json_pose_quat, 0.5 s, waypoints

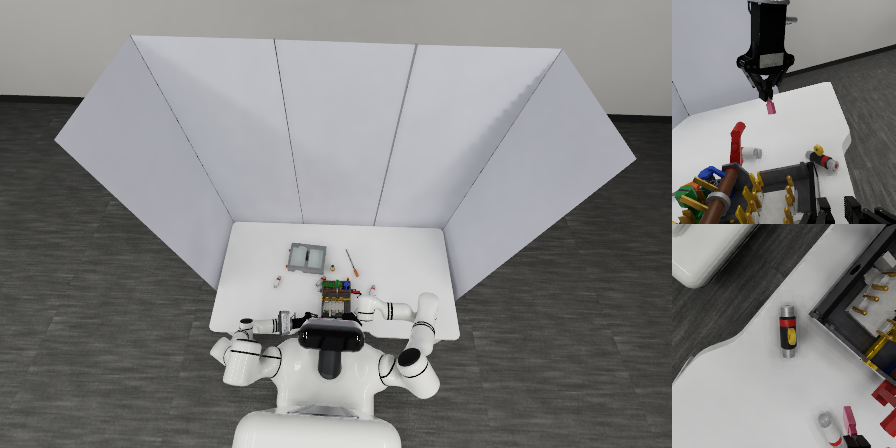R 306 -140 137, 36 -9 -93, 68 71 20, 3. L 219 63 83, 22 -91 -34, -96 -14 -24, 18. Camera -82 -11 1504, 50 2 -87, 6 -100 1
{"right": {"position": [0.306, -0.140, 0.137], "rotation": [0.185, 0.382, 0.905, 0.031], "gripper": 0.003}, "left": {"position": [0.219, 0.063, 0.083], "rotation": [0.292, 0.573, -0.586, 0.493], "gripper": 0.018}}

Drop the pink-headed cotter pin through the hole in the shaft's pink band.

{"right": {"position": [0.272, -0.096, 0.158], "rotation": [-0.021, 0.478, 0.840, 0.257], "gripper": 0.000}, "left": {"position": [0.219, 0.061, 0.084], "rotation": [0.298, 0.572, -0.583, 0.493], "gripper": 0.017}}
